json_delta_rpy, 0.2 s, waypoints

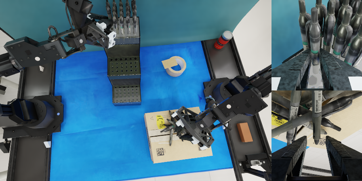R -158 -154 179, -20 32 -93, -84 -54 0, 25. L 235 65 366, 68 -64 -35, -69 -73 0, 8. Camera -146 18 779, 29 -3 -96, -11 -99 0

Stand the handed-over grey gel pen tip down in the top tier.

{"right": {"position": {"x": 1.8, "y": -3.9, "z": -5.6}, "rotation": {"roll": -0.6, "pitch": -0.4, "yaw": 0.0}, "grip": 0.48}, "left": {"position": {"x": -0.1, "y": -0.1, "z": 0.0}, "rotation": {"roll": 0.0, "pitch": -0.1, "yaw": 0.0}, "grip": 0.00}}
